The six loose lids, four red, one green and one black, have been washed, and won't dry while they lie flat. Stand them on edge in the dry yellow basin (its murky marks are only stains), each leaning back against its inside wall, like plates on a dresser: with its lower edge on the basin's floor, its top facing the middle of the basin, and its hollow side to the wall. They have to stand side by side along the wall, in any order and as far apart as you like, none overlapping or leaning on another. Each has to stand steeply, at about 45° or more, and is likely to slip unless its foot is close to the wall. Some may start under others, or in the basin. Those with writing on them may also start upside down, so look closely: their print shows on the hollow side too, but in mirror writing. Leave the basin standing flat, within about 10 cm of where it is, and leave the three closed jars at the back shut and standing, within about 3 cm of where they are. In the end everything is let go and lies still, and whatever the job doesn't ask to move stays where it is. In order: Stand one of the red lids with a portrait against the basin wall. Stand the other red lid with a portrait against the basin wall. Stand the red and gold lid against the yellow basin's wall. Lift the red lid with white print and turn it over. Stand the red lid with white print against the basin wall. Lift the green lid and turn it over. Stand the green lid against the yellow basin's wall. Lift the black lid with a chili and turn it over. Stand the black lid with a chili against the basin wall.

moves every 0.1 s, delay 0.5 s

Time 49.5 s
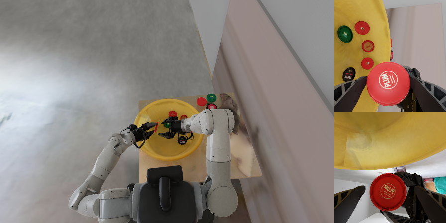C557 R488761391417553518477496403082e547658340 L476764394578529556523404518065e393750288

R514483470499501505500e520490475
R504492488e508497490
R500498498
hold
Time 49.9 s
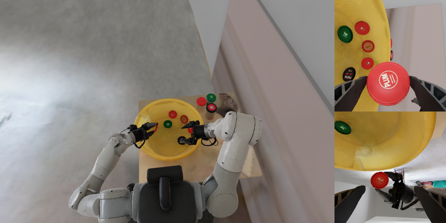C557 R516748371418554518476495403082e561646326 L476764394578529556523404518065e393750288

hold
hold
L503504500499500500490e502501502
L513515501495502500490e507505509
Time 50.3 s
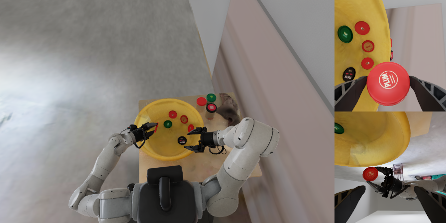C557 R519744364416550518475494403082e567643318 L476764394578529556523404518065e393750288

L527530501490504502490e513508520
L541541499486507504490e519509530
L553548493484510507490e524508538
L558552487484512510490e528504543
L558552480484515514490e531499546
L550551476486516519490e534494547
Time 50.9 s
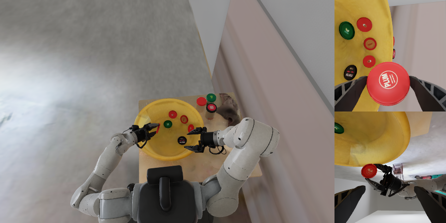C557 R519744364416550518475494403082e567643318 L482771394579535551525406524065e397752293

L538546477489516522490e533488544
L524540479492514522490e530485539
L511532486495511521490e526484531
L502524491497509517490e520486523
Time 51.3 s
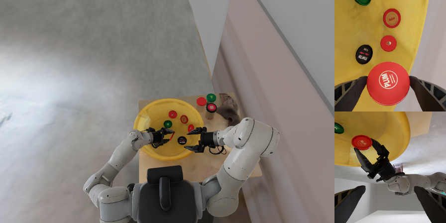C557 R519744364416550518475494403082e567643318 L507792386578557525546420538065e408753308

L498513497499505510490e511491513
L497506500500501504490e503497504
L499502500
hold
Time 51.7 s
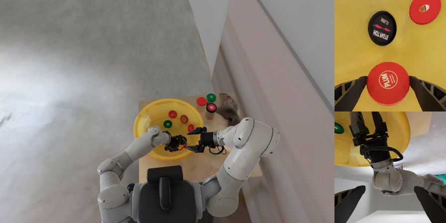C557 R519744364416550518475494403082e567643318 L519809376559581502576444533065e421749324

hold
hold
L499503500e500501500
L499507500e501502499
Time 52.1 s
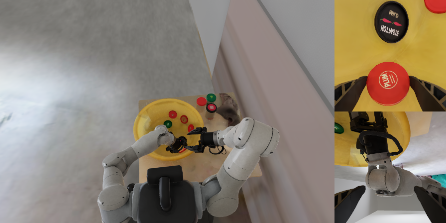C557 R519744364416550518475494403082e567643318 L518812375551586500582451530065e425746328

L499508499e502502499
L500505498e501501499
hold
hold
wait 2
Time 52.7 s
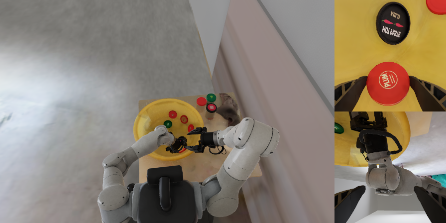C557 R519744364416550518475494403082e567643318 L518814375551586500582451530065e425746328

L500501500500500500518
L500501500500500500518
L500501500500500500512
hold
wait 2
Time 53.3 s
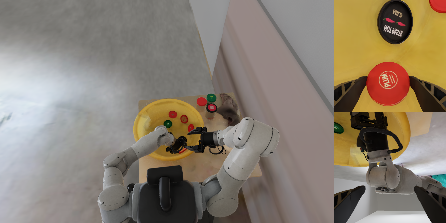C557 R519744364416550518475494403082e567643318 L518814375551586500582451530070e425747328

L498501506505505505500e504494507
L490500524518514518500e510479520
L482492542528519527500e515466529
L484487539524515522500e512470523
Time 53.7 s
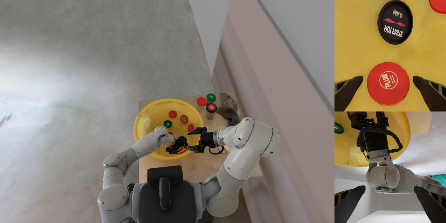C557 R519744364416550518475494403082e567643318 L518814375551586500582451530081e426745329

L492493518510507510500e505486510
L497498504502501502500
L498500501
hold
hold
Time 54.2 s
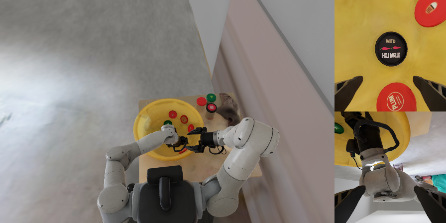C557 R519744364416550518475494403082e567643318 L513813388527594521596473498081e430738335

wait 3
L495504510503499502500e503498502
L480514537512497507500e508493506
L462517568522496513500e513487510
L449507585528498516500e515484511
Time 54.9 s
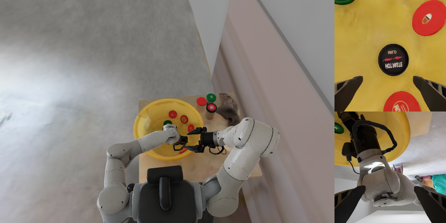C557 R519744364416550518475494403082e567643318 L513812389526594522597474496081e431735337

L450493583528501515500e513484509
L465488557519502511500e509489506
L486493523508501505500e505495503
L499498505
hold
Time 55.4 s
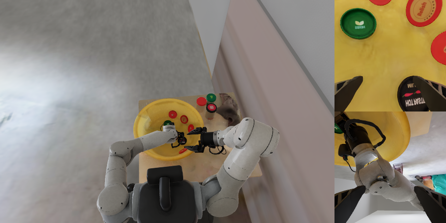C557 R519744364416550518475494403082e567643318 L500817414512586550599490494081e434732339

hold
hold
hold
hold
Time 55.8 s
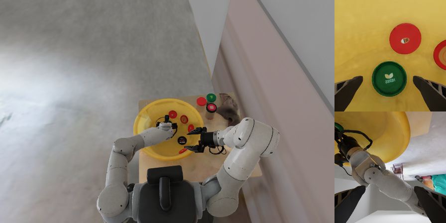C557 R519744364416550518475494403082e567643318 L492814429506577564600500491081e437729341

hold
L500504502e504502500
L500514506e514507499
L499522508e521510497
L497519506e518509497
L496508503e508504498
L498502500
hold
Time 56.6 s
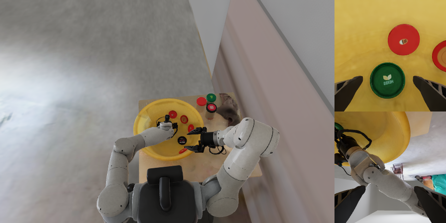C557 R519744364416550518475494403082e567643318 L493816430507576564600499490081e440729341

hold
hold
L500501500500500500493
L500502500500500500493
